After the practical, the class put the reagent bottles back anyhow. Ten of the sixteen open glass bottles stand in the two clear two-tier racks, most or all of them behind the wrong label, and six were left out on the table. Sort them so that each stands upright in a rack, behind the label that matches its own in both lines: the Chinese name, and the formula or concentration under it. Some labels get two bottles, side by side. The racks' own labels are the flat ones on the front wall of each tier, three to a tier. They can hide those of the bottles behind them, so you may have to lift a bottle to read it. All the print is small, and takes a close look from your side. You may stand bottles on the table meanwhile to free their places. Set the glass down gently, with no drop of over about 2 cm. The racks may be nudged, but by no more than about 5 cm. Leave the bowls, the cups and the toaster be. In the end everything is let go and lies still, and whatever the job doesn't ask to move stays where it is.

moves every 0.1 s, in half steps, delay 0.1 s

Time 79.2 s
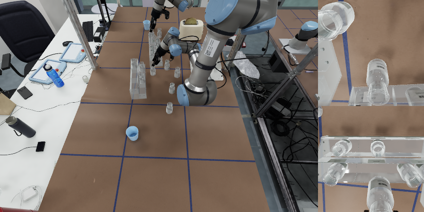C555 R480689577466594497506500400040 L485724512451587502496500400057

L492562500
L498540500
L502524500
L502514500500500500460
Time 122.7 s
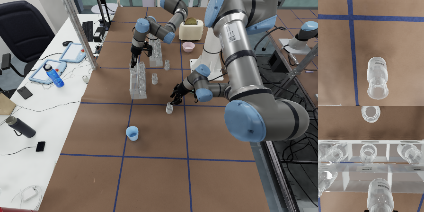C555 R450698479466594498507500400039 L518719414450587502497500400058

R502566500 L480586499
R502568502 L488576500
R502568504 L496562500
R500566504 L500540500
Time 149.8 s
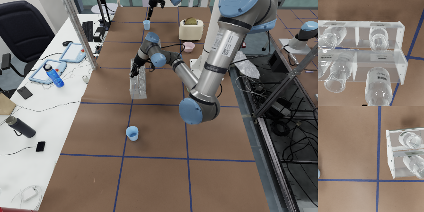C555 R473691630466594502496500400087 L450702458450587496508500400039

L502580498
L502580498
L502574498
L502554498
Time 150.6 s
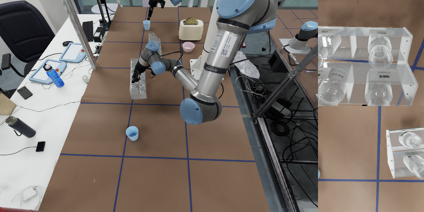C555 R473691630466594502496500400087 L450716458450587496508500400039

L500504498500500500512
L500500500500500500510
hold
hold
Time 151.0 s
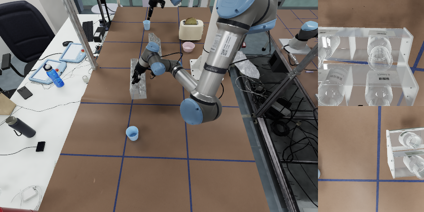C555 R473691630466594502496500400087 L450717458450587497508500400051

hold
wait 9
L504458492
L507418486
L526378453500504500500
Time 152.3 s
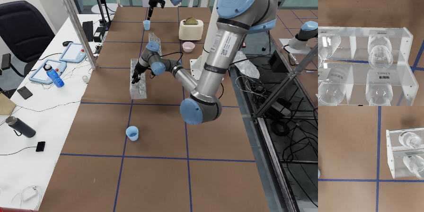C555 R473691630466594502496500400087 L450715458450587497507500400051

L543354422500506500500
L567366375500514500519
L588386340500520500519
L588414338500520500531
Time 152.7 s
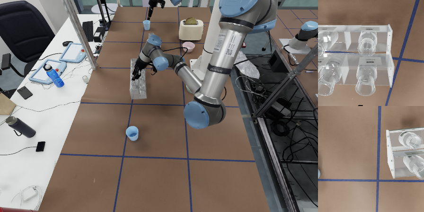C555 R473691630466594502496500400087 L455699450450587498505501400051

L582436351500520500531
L556462402500512500524
L532482447500506500517
L515494477500502500508
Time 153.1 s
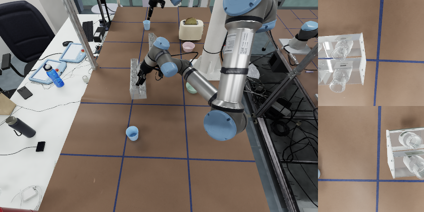C555 R473691630466594502496500400087 L464691432450587502497501400081

L506500494500500500505
hold
hold
hold
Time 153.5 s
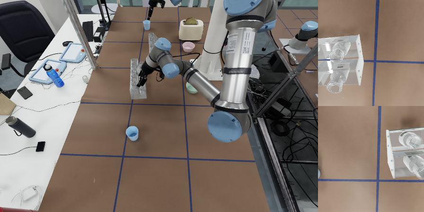C555 R473691630466594502496500400087 L465690430450587502496501400087

hold
hold
hold
hold
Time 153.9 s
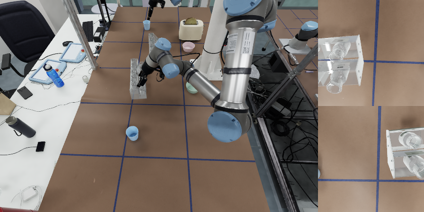C555 R473691630466594502496500400087 L465691430450587502497501400087

hold
hold
hold
hold
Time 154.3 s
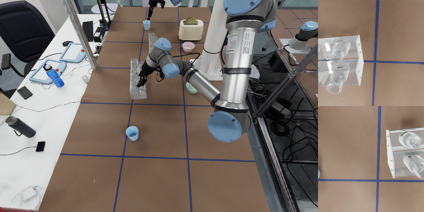C555 R473691630466594502496500400087 L465691430450587502497501400087

hold
hold
hold
hold
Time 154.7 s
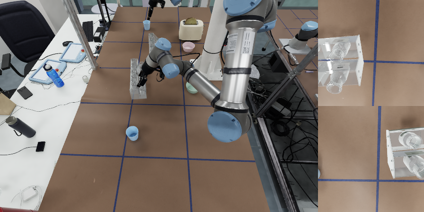C555 R473691630466594502496500400087 L465691430450587502497501400087

done
